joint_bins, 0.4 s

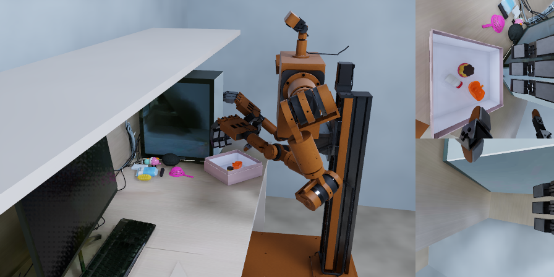R joints 84 -42 -142 -99 -118 86 130, 332 -435 150, 57 0 -82, -51 78 -35, 114, tips -129 -30 147, -226 -162 111, -203 -195 108, -176 -221 95. L joints -65 -99 -37 102 -140 -7 -15, 245 -124 136, -7 -14 -99, 99 -8 -6, 71, tips -131 54 134, -164 134 128, -139 162 127, -113 186 115. Camera 139 1766 867, 12 -93 -34, -99 -13 0

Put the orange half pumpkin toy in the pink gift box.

done
